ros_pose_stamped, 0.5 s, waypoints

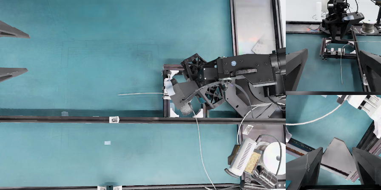R -13 -244 90, 1 1 -100, 87 50 1, 36. L 4 184 298, 2 -100 -4, -100 -2 1, 64. Camera -162 3 810, 16 -13 -98, 0 -99 13
right_pose: {position: {x: -0.0129, y: -0.2438, z: 0.0896}, orientation: {x: -0.499, y: -0.866, z: -0.008, w: 0.001}}
right_gripper: {position: 0.0363}
left_pose: {position: {x: 0.0038, y: 0.1835, z: 0.2984}, orientation: {x: 0.516, y: -0.503, z: 0.492, w: 0.488}}
left_gripper: {position: 0.0640}

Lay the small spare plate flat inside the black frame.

right_pose: {position: {x: -0.0127, y: -0.2468, z: 0.0418}, orientation: {x: -0.503, y: -0.864, z: -0.003, w: -0.002}}
right_gripper: {position: 0.0139}
left_pose: {position: {x: 0.0038, y: 0.1835, z: 0.2984}, orientation: {x: 0.515, y: -0.502, z: 0.493, w: 0.489}}
